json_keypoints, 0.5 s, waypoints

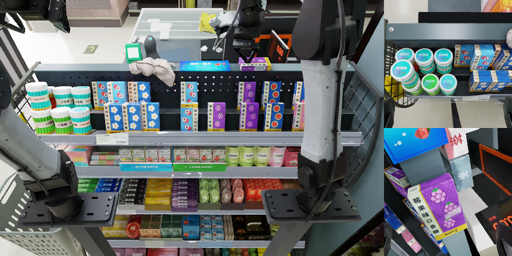R 394 -181 212, 21 -20 -96, 92 -28 26, 97. L 275 323 325, 50 0 -87, -1 -100 -1, 98. Camera -279 4 551, 71 -2 -70, -2 -100 0
{"right": {"points": [368.9, -156.3, 327.0, 340.1, -164.4, 197.0, 448.0, -196.6, 227.5]}, "left": {"points": [214.6, 323.2, 428.5, 274.1, 264.3, 324.2, 275.2, 382.5, 325.0]}}

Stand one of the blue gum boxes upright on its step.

{"right": {"points": [378.8, -147.4, 282.4, 340.9, -176.9, 157.9, 456.0, -176.9, 177.6]}, "left": {"points": [214.5, 323.2, 428.7, 274.0, 264.2, 324.4, 275.1, 382.4, 325.3]}}
